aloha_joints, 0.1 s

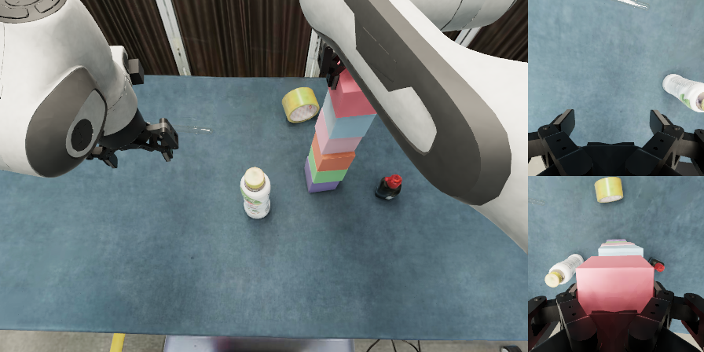R joints 7 2 1 -100 0 102 -46, 568 -164 405, 0 0 -100, 16 -99 0, 68. L joints -23 -14 14 -132 4 119 -64, 467 193 306, -1 0 -100, 16 -99 0, 85. Camera 206 -26 869, 38 1 -92, 2 -100 0
[-0.395, -0.240, 0.251, -2.307, 0.067, 2.068, -1.123, 1.00, 0.119, 0.042, 0.024, -1.748, -0.001, 1.785, -0.796, 0.79]

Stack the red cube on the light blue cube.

[-0.395, -0.240, 0.251, -2.307, 0.067, 2.068, -1.123, 1.00, 0.116, 0.070, 0.023, -1.743, 0.000, 1.794, -0.806, 0.33]
